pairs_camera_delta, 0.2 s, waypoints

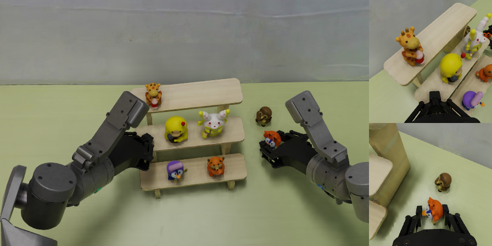R 174 36 961, -41 -28 87, 84 -48 25, 35. L -65 30 880, 48 -28 83, 79 55 -27, 0. Camera 905, 0 -46 -89

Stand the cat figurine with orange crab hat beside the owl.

R: position x=-2 y=+1 z=+2 rotation rx=+0.2 ry=-0.2 rz=-0.1 grip=-35 | L: position x=-2 y=+3 z=+2 rotation rx=-0.6 ry=-0.3 rz=+0.0
